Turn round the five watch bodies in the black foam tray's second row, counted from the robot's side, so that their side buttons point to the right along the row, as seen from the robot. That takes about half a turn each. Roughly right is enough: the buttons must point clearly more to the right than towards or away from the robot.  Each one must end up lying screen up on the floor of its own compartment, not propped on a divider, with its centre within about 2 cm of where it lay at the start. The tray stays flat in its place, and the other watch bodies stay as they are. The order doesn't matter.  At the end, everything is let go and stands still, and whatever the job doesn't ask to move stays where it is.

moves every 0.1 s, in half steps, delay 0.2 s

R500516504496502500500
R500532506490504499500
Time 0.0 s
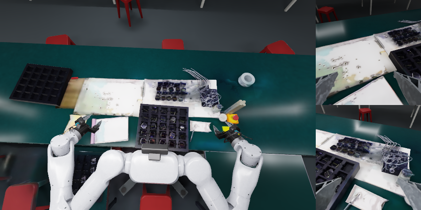C571 R602730299475558577595499531082e585702180 L400732309535559573591497459083e401688188

R497558512482506497500
R493576517476506498500
R479596520470508498500
R474608522468510498500
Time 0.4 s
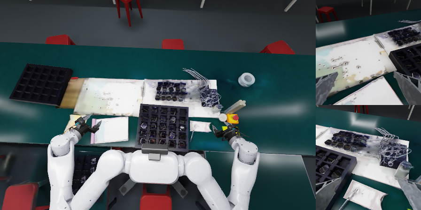C571 R603739301480566573596500527082e588701182 L400732309535559573591497459083e401688188

R452614526466510498493
R438620527462510497493e566512575
R411614521462508497490e565520590
R396612508460508497494
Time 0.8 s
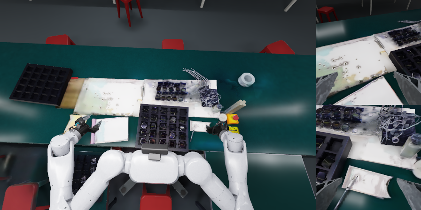C571 R598762305489582556599503515078e597704191 L400732309535559573591497459083e401688188

R381592495462508497491
R375580485462510495494e572472657
R371564465460510495491e584392712
R383556438453508489494e540494658
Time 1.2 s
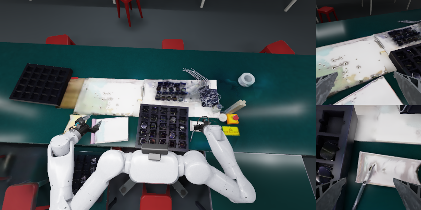C571 R580782305493594535600506504067e607709209 L400732309535559573591497459083e401688188

R423534431459506483491e490572585
R410514448467510492494e468614550
R409502461476506500491e469592546
R426494481488500503494
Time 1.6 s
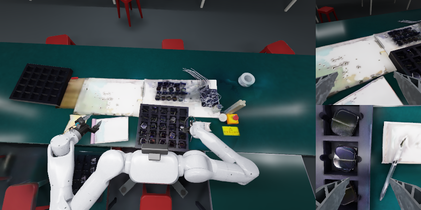C571 R563792294501600509600500494057e613708230 L400732309535559573591497459083e401688188

R468496496
R484498501e499502508
R496498502e504492506
hold
